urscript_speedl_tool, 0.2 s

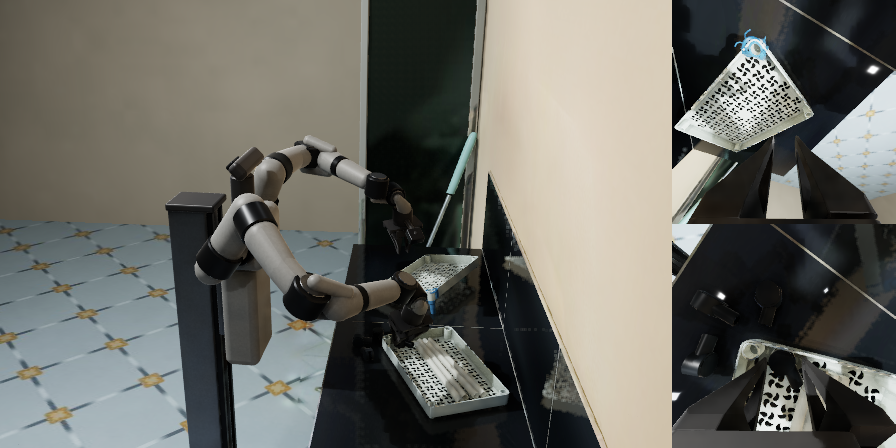R 176 893 1555, -20 91 36, 87 0 49, 43. L 199 751 1837, 5 99 13, -95 8 -31, 25. Base. Camera 925, 0 34 94, 100 0 0

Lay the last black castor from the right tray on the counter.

speedl(in_tool([0.000, 0.002, 0.006, 0.00, 0.00, 0.00]), a=5) # right
rq_move(130) # right
speedl(in_tool([0.000, 0.000, 0.000, 0.00, 0.00, 0.00]), a=5) # left
rq_move(184) # left
set_base([0.000, 0.000, 0.00])
